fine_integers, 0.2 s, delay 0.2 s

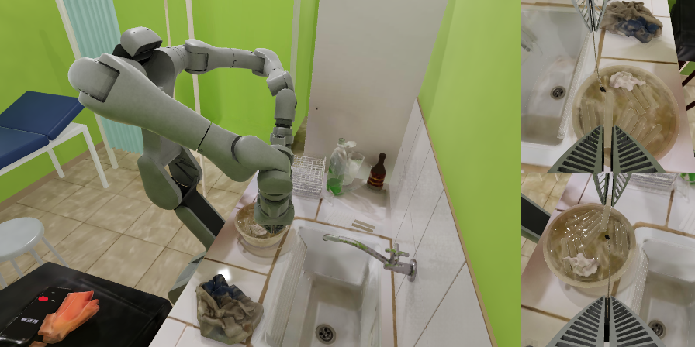R 507 -207 148, -11 39 -91, 96 29 0, 2. L 456 -29 129, 7 -55 -84, -99 -13 0, 9. Camera 684 -806 777, -28 78 -56, 94 34 0
50735,-20676,14837,-16657,-22350,-3524,189,45553,-2899,12930,20266,-17714,6031,948

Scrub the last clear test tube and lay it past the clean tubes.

51066,-21920,14895,-16589,-22362,-3437,0,45558,-2914,12931,20274,-17711,6032,0
